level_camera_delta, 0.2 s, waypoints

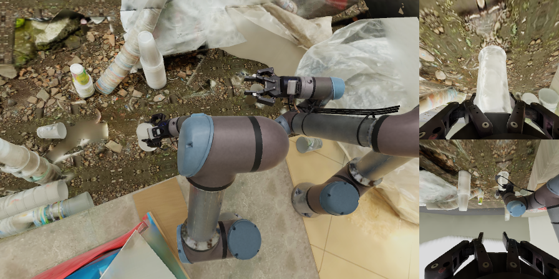R 244 678 401, -99 16 4, -4 0 -100, 48. L -124 979 308, -74 67 7, -8 1 -100, 74. Camera 1125, 16 95 28, 99 -16 0

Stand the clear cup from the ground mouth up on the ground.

R500500500500500500499 L500493500500500499460
